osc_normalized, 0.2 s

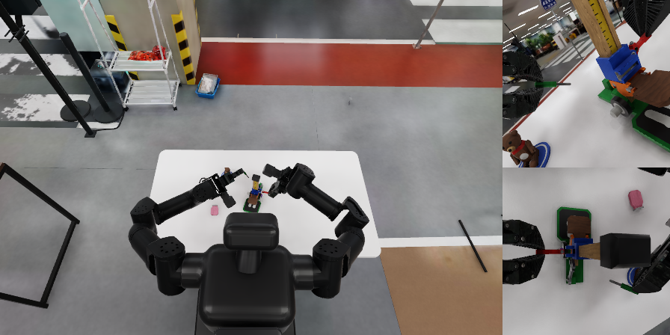R 489 -103 91, 13 37 -92, 96 -29 2, 8. L 605 50 111, 69 -55 -47, 1 66 -75, 9. Camera -189 -4 1384, 54 0 -84, 1 -100 1

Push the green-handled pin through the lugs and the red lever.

[0.006, 0.009, 0.000, 0.000, 0.000, 0.000, 1.00, 0.000, 0.000, 0.000, 0.000, 0.000, 0.000, 1.00]
